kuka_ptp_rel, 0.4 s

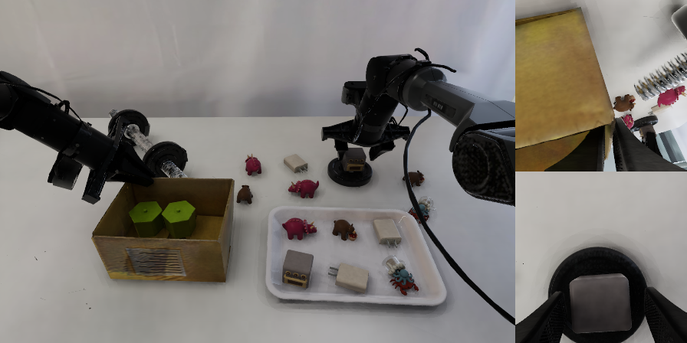R joints 9 148 -132 1 60 10, 586 -217 56, 39 -1 -92, -2 -100 0, 59. L joints -1 126 -93 -52 67 -55, 458 184 95, 17 -66 -73, 96 -5 27, 6. Camera -8 -16 457, 80 1 -60, 0 -100 -1

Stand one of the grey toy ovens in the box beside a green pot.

R: PTP_REL {A1 -0.07, A2 0.35, A3 -0.67, A4 0.14, A5 0.60, A6 -0.22}
R: GRIP(47.6)
L: GRIP(1.1)
